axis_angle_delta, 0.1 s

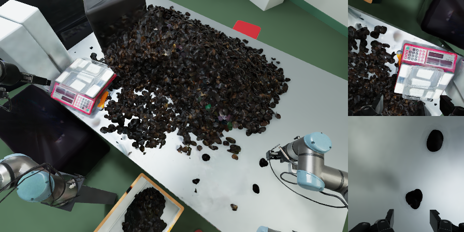R 385 -457 107, 5 0 -100, -7 100 0, 60. L 373 617 428, 46 -1 -89, 0 100 -1, 88. Camera 58 -15 1018, 44 10 -89, 23 -97 0

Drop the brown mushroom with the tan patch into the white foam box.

right position: 0.0 1.8 -3.7; rotation: -0.06 0.99 0.16 2.7; gripper: 5.9
